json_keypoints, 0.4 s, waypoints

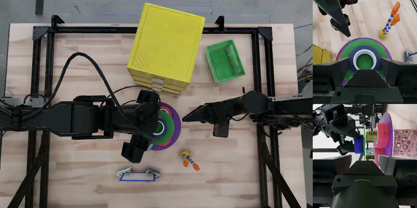R -3 -103 157, -25 97 0, -1 0 -100, 53. L -29 -6 182, -17 -58 -80, -96 27 1, 58. Camera 1 3 699, 8 -2 -100, 0 -100 2
{"right": {"points": [26.6, -219.8, 156.9, -2.9, -103.5, 193.9, -3.3, -103.5, 120.6]}, "left": {"points": [-8.8, 64.0, 277.9, -66.5, 4.9, 182.6, 8.6, -16.3, 182.1]}}

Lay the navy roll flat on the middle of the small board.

{"right": {"points": [26.4, -219.6, 157.0, -3.1, -103.4, 194.2, -3.6, -103.3, 120.5]}, "left": {"points": [-9.0, 64.4, 275.3, -74.7, 6.8, 180.3, 17.0, -18.5, 179.8]}}
